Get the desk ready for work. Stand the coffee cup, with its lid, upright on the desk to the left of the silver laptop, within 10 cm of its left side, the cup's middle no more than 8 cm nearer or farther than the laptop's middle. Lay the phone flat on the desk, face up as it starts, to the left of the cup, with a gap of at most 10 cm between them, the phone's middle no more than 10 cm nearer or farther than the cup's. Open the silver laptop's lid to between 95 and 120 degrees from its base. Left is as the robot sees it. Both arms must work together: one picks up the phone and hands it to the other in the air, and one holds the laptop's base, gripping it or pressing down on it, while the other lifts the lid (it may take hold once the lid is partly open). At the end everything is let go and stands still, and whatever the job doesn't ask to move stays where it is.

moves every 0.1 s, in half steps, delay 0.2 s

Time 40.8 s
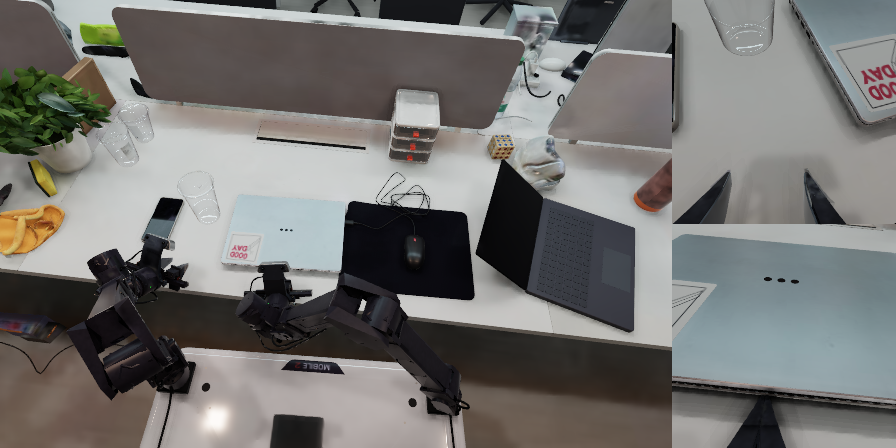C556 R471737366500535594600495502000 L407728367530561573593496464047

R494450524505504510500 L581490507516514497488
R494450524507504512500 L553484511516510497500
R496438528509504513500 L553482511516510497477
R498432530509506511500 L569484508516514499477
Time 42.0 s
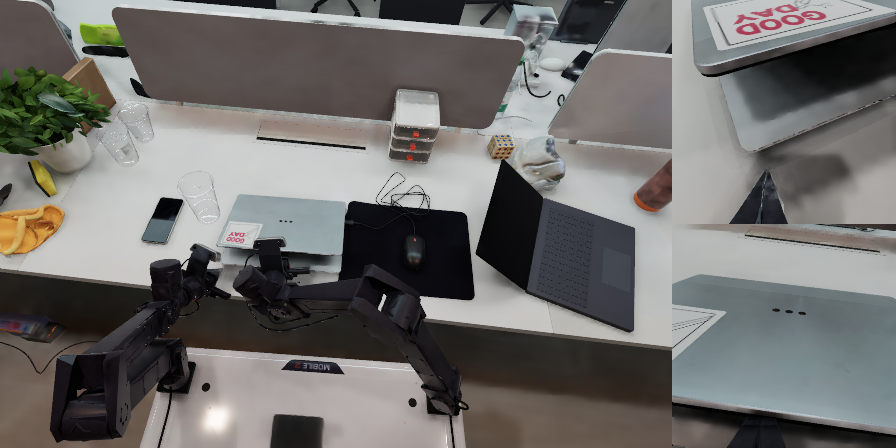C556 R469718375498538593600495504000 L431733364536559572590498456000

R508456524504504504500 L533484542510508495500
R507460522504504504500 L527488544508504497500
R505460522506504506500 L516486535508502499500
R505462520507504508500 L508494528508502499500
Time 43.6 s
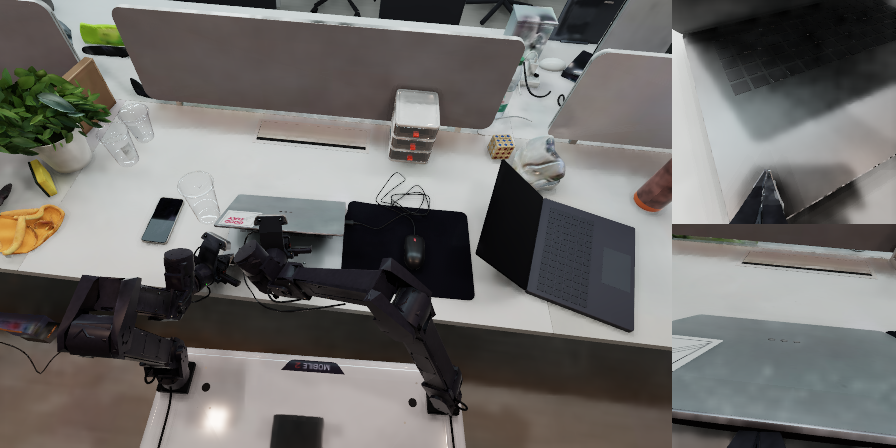C556 R470709381498536593600497503000 L437733376541550576588501452000

R500496500 L499518488490500503500
L499520488492500503500
L499520488492500501500
L499518488492500501500
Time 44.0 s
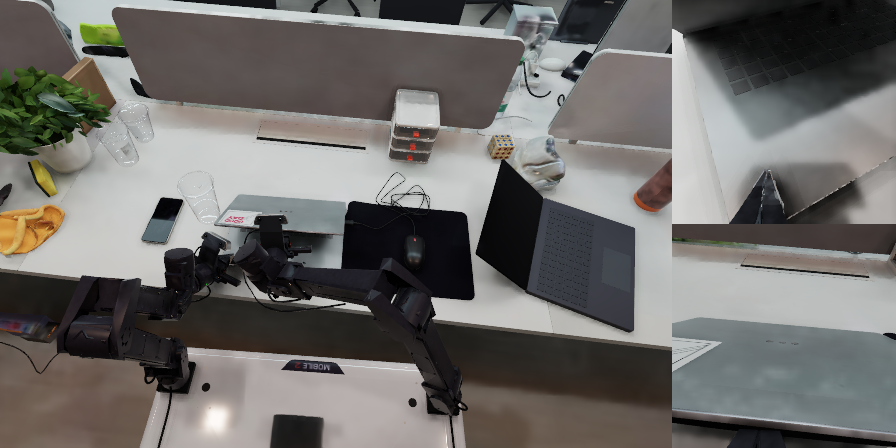C556 R470709381499535594600497502000 L437733376541551576588501452000

R501480516 L499518488490500503500
R502462532 L499518488490500503500
R504444560502494502500 L499520488492500503500
R503438576502486502500 L499518488492500503500
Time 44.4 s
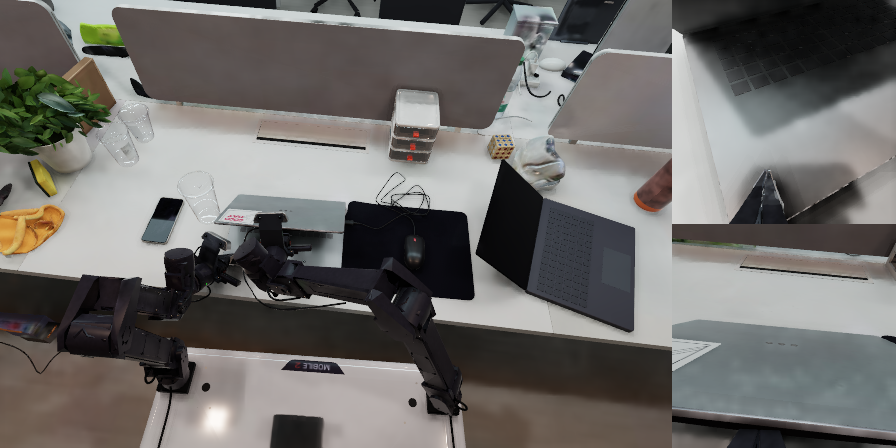C556 R470705384500535594600497501000 L437733376541551576588501452000

R502442594504478502500 L499518488492500503500
R503450602506474500500 L499520486490500501500
R501464606506470500500 L499518488492500501500
R497478610506470500500 L499518486492500503500
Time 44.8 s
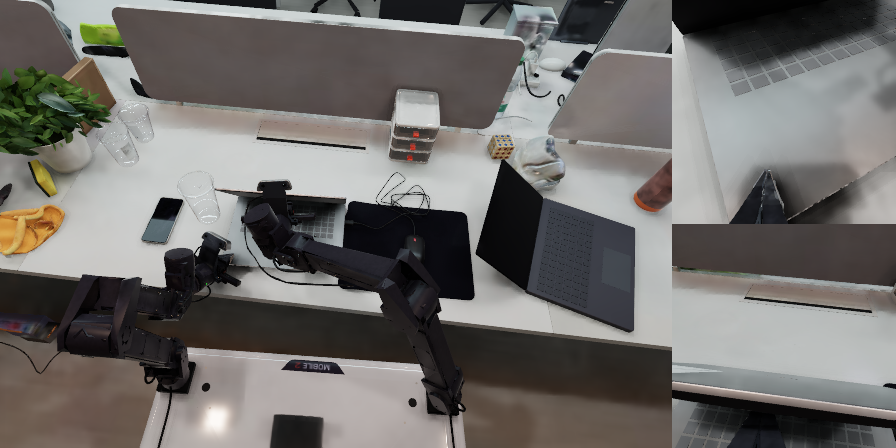C556 R472693398493531595600499508000 L437733376541550576588501452000

R491498609504468500500 L499518488492500503500
R489510605504468498500 L499518488490500503500
R486526597502468498500 L499518488490500501500
R484536593502468500500 L499518488492500501500
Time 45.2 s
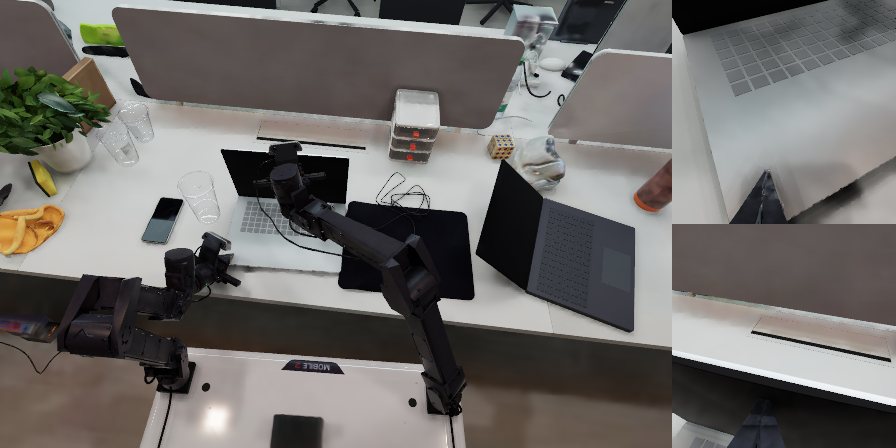C556 R475685423480524595598499521000 L437733376541551576588501452000

R480542563498472500500 L499518488492500501500
R478544536496478498500 L499518488492500503500
R475540516494482496500 L499518488492500503500
R472542506492484497500 L499518488492500501500
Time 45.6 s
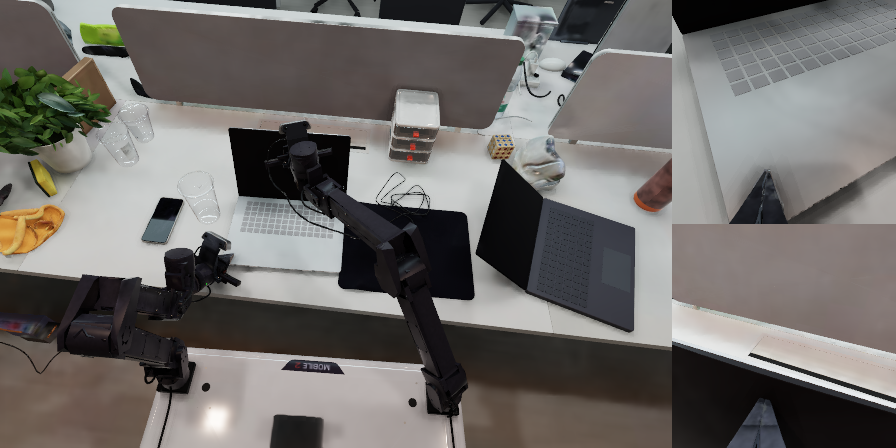C556 R477686438472520594596500529000 L437733376541550576588501452000

R474542498490484497500 L499518488492500501500
R476544496490484497500 L499518488492500501500
R476544494490486497500 L499518488492500503500
R475544492490486497500 L499518488490500503500
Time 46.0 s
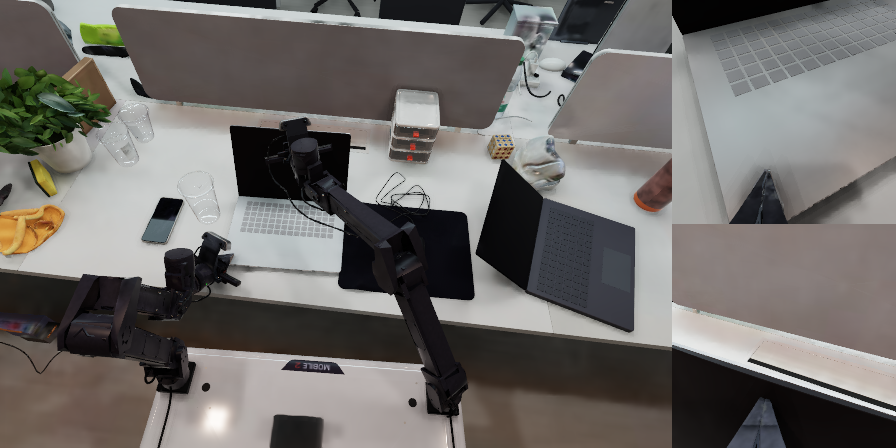C556 R476686440471519594595499530000 L437733376541550576588501452000

R475544492490486497500 L499518488490500503500
R475544492490486497500 L499518486492500501500
R480538493492488497500 L499518488492500501500
R488526495494492496500 L499518488492500501500
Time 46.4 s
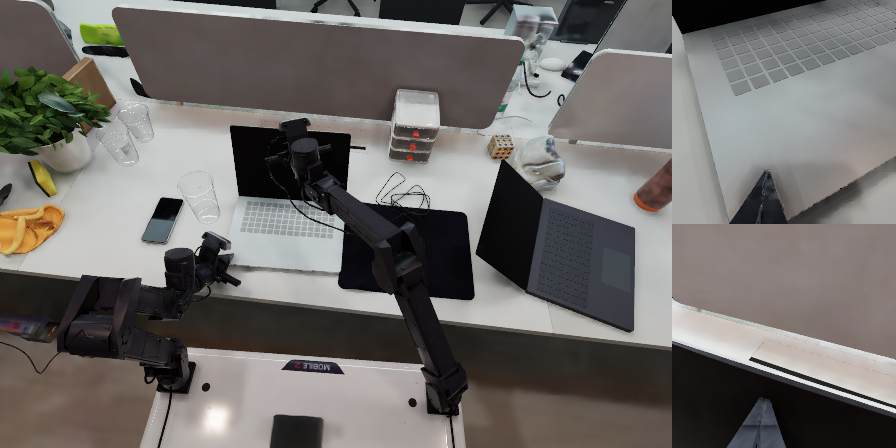C556 R475688440469520593595499532000 L437733376541551576588501452000

R494512496 L499518488492500501500
R496504498 L499518488492500501500
L499518488492500503500
L499518488492500503500
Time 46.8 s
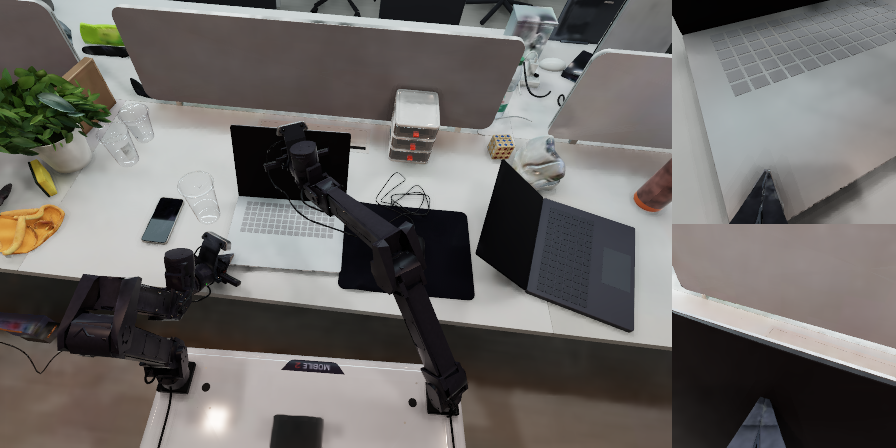C556 R474691439466524591594499535000 L437733376541550576588501452000

L499518488490500501500
R498500464 L499490480490500501500
R495500430 L498460472492500501500
R508482405504500504540 L500446466496500500540
R526462400509500507540 L500436468502502500540
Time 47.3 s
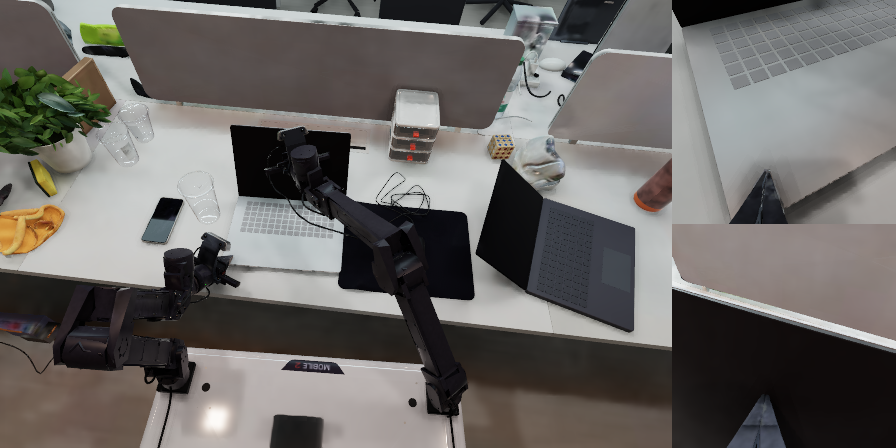C556 R474696433466528590593497536000 L437732372540555574588499453000

R537462421509502507540 L500446468502502500540
R534472440506504506537 L502452472502502498540
R523482454504504504536 L503462482504504498540
R514484463504502504522 L503466490504504498526
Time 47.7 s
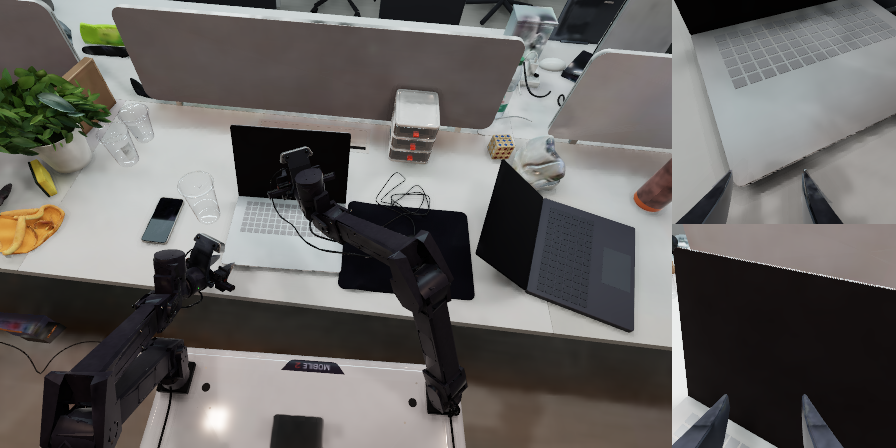C556 R479693416465525590593498537059 L436723365539556573589499454061

R510482475504502504513 L504474498506504500509
R509484485502502504506 L506476506508504499500
R505484492 L507478510510504499500
R502486496 L505478510510504497500
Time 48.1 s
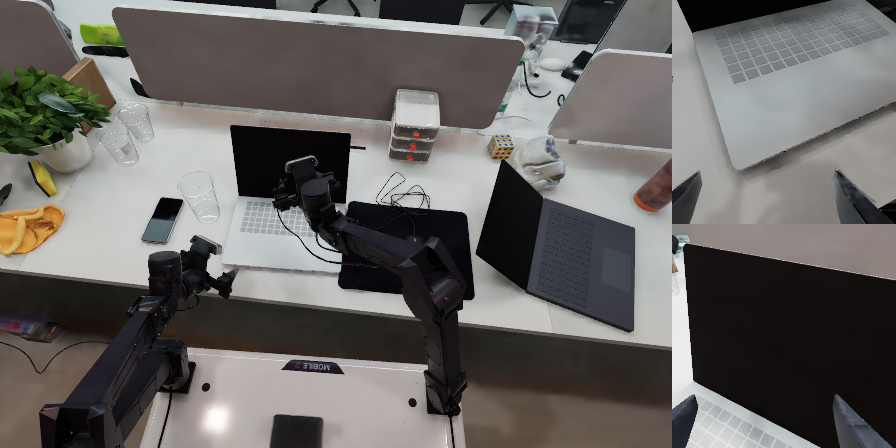C556 R481692411465525590593498537085 L435721363539557572589498454086

R502488498 L505478510510502497500
R502490498 L507478510510504499500
R500488498 L505482510508504499500
R502488498 L502488506
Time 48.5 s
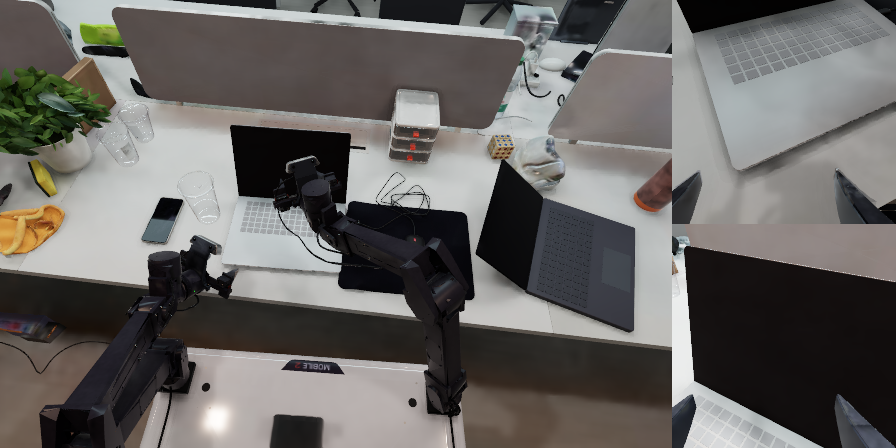C556 R482692410465525590593498536085 L436720363539556573588498453086

R500490498 L502492502
R500494500 L502496502
hold
hold
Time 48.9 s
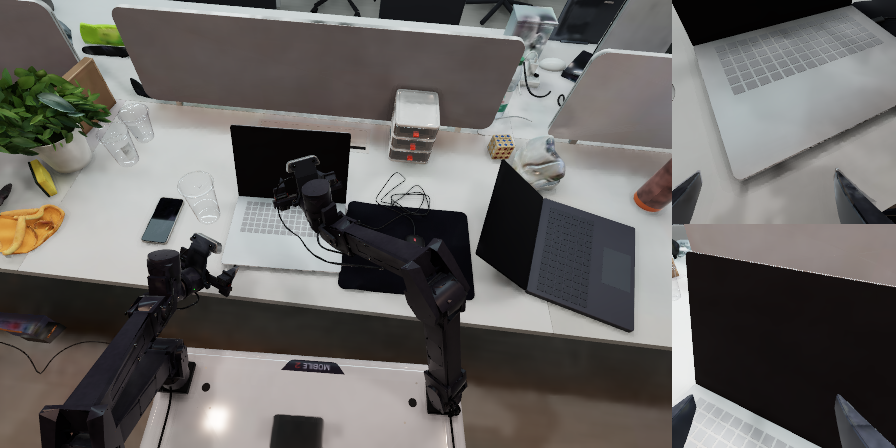C556 R482691410465524591593499536085 L436719364541554574588499452086

hold
hold
hold
hold
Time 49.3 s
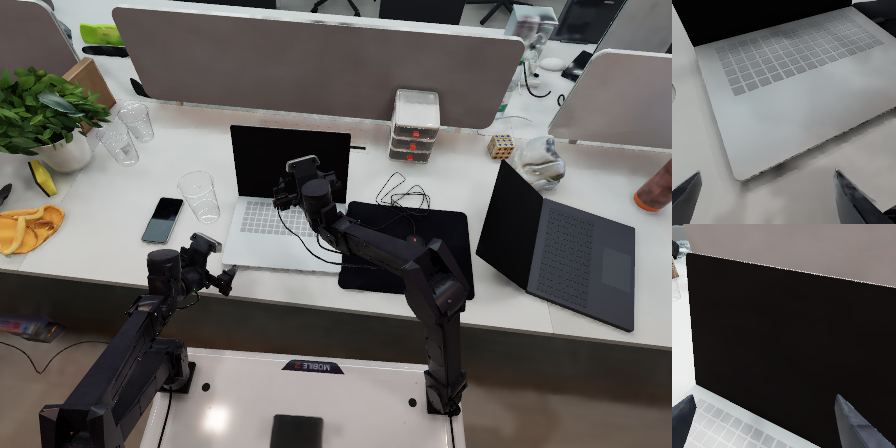C556 R482690410465524591593499536085 L436719364541554574588499452086

hold
hold
hold
hold
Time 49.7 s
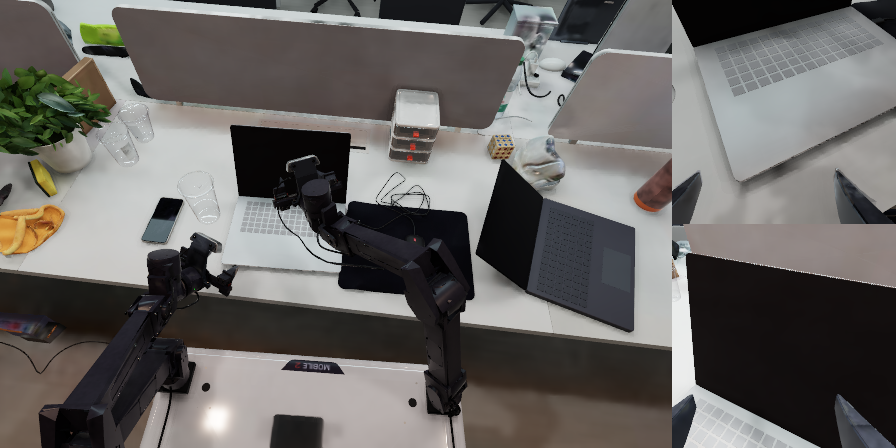C556 R482690410465524591593499536085 L436719364541554574588499452086

hold
hold
hold
hold
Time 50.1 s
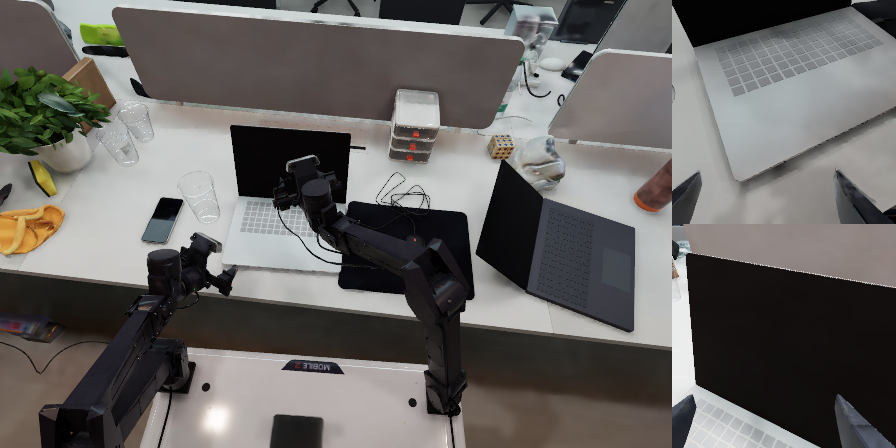C556 R482690410465524591593499536085 L436719364541554574588499452086

hold
